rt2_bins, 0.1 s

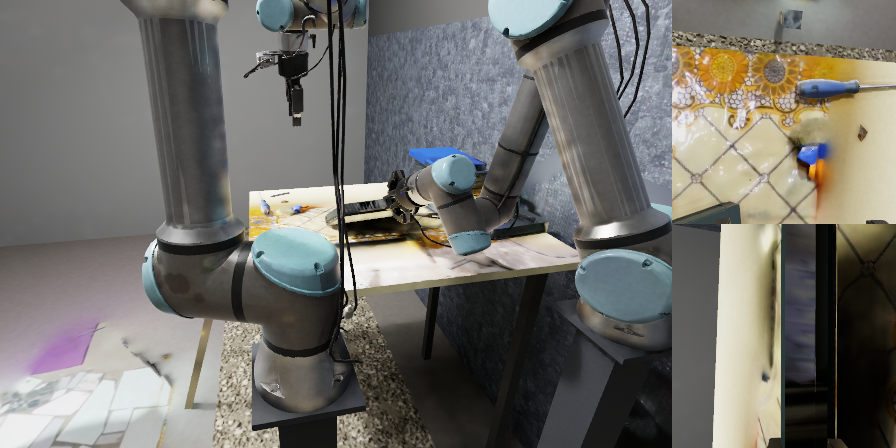R 440 14 107, 86 11 -50, -50 -6 -86, 24. L 593 240 308, 20 0 -98, 98 3 20, 72. Camera -443 336 462, 89 -18 -41, -20 -98 0

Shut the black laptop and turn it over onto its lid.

0 128 128 127 128 128 127 244 128 128 128 128 128 128 43
